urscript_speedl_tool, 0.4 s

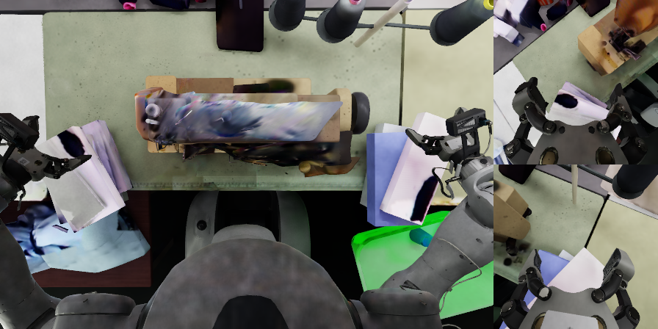R 453 738 62, -29 60 75, 93 -2 37, 121. L -412 653 16, 41 69 60, 80 4 -60, 121. Camera 938, -1 100 -7, 100 1 0

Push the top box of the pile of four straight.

speedl(in_tool([0.000, 0.000, 0.000, 0.00, 0.00, 0.00]), a=5) # right
rq_move(0) # right
speedl(in_tool([-0.073, 0.077, 0.056, -0.24, -0.21, 0.30]), a=5) # left
rq_move(0) # left
